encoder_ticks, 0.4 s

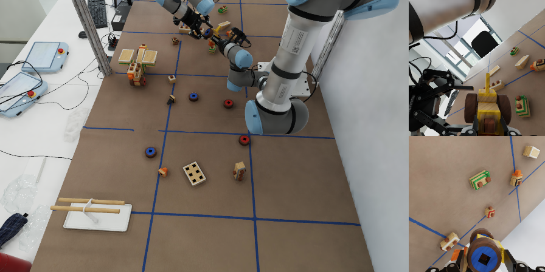R joints 43 -28 70 -151 142 58, 415 -108 204, -72 -12 -69, -40 -74 54, 65. L joints -15 -127 -78 -184 -77 32, 377 -71 191, 41 -87 -27, -72 -13 -69, 31. Camera 385 1124 1007, 2 -57 -82, -100 -4 0
2535,1735,2847,330,3665,2709,65,1873,607,1165,-48,1170,2409,31

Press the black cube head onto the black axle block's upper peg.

2599,1658,2980,356,3676,2811,66,1868,610,1150,-19,1158,2390,0
